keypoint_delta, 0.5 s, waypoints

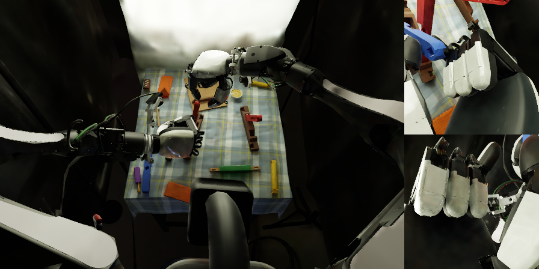R 10 592 459, -43 71 -56, 83 7 -55, 26, tips 45 98 67, 46 46 73, 24 75 6, 38 73 -9, 50 73 -26. L -51 649 408, 12 82 56, 97 4 -26, 12, tips 39 -90 69, 39 -51 72, 23 -73 11, 38 -73 -4, 48 -73 -18. Camera 755, 1 86 50, 100 -1 0

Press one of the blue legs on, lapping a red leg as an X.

R476495516524523506541525516t500499500i500501500 L500500500489500503512501496t500500500i500500500
